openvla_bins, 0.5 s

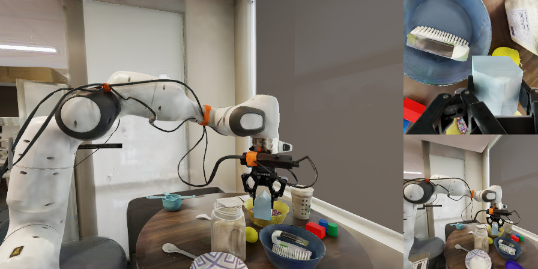R 199 225 637, 1 100 7, -91 -1 41, 52. Camera 407, -2 -100 -6

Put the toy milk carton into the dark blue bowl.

143 133 96 128 147 129 36
